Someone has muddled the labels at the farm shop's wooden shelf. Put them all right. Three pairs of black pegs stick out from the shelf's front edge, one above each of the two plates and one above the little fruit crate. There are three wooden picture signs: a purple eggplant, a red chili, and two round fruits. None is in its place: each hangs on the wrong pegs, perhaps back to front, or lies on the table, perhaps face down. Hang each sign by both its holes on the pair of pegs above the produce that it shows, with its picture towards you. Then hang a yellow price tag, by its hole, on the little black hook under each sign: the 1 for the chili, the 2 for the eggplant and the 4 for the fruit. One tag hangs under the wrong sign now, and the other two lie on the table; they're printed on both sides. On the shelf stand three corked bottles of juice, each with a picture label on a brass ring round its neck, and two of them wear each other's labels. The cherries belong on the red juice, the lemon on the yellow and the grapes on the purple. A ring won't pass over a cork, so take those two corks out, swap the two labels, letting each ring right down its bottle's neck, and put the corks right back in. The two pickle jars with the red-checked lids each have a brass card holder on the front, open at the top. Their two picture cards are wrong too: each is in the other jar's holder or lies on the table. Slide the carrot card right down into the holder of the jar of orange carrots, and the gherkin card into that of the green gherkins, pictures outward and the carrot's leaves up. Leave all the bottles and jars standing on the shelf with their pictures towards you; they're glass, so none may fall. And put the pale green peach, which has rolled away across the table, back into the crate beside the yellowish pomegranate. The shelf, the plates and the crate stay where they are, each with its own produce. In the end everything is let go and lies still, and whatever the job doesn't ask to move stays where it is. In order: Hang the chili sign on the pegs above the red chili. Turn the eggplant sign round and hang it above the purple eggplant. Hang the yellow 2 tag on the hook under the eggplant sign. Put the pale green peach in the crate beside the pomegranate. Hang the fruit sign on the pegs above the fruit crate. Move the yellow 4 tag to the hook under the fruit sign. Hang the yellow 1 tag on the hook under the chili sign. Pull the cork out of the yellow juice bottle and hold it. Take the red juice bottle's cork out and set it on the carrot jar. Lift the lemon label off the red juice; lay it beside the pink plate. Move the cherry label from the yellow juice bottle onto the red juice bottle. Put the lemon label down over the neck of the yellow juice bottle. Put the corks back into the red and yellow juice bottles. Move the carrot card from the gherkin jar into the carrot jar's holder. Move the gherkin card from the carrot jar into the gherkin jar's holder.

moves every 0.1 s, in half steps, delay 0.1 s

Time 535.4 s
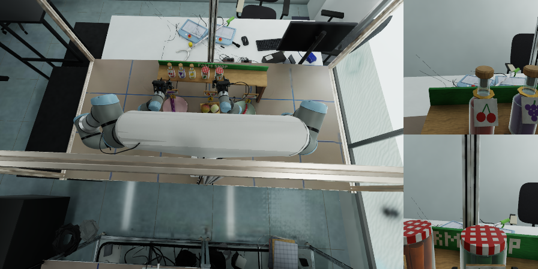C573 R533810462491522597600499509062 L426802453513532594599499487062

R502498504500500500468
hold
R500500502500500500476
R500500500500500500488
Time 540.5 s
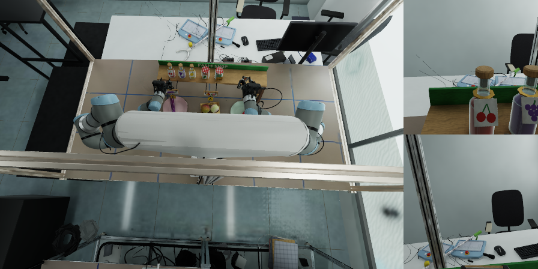C573 R575765430502520598599514495043 L426802453513532594599499487062

R510492492
R504498496
hold
hold
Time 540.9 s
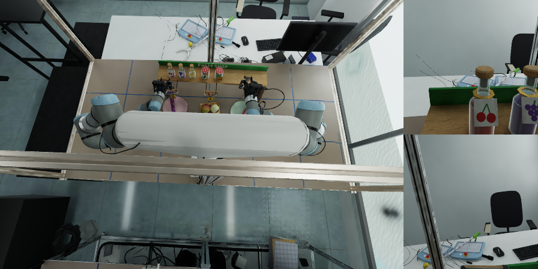C573 R577764429502520598599515495043 L426802453513532594599499487062

hold
L514506503
L555520511504502500500
L615538522506504500500
L684556529510508500500
L752564528512508499500
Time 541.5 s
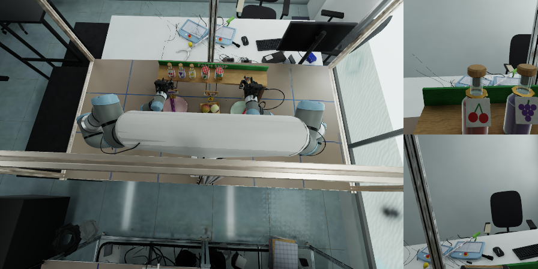C573 R577764429502520598599515495043 L435805455514531594599499486062

L713552519510508500500
L749546510512508499500
L768534497512506499500
L718524493510504500500
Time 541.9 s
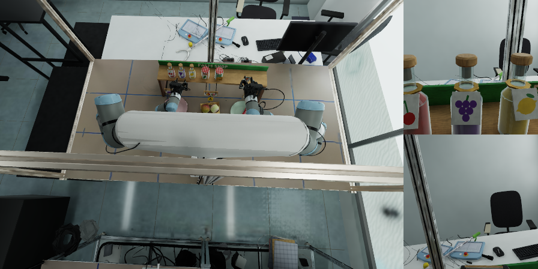C573 R577764429502520598599515495043 L463811457517526595598500482062

L729512483510504500500
L711502475508504500500
L679498477506504498500
L629496482
